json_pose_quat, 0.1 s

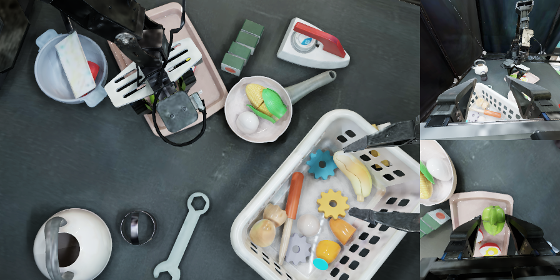R 13 -96 28, 17 21 -96, 74 -67 -1, 51. L 83 179 251, 31 -95 -10, -95 -30 -8, 62. Camera 161 27 756, -14 -4 -99, -30 95 0
{"right": {"position": [0.013, -0.096, 0.028], "rotation": [0.059, -0.905, -0.403, -0.122], "gripper": 0.051}, "left": {"position": [0.083, 0.179, 0.251], "rotation": [0.374, 0.583, -0.458, 0.558], "gripper": 0.062}}

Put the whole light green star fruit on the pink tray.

{"right": {"rotation": [0.059, -0.905, -0.404, -0.123], "gripper": 0.062}, "left": {"rotation": [0.373, 0.584, -0.458, 0.557]}}
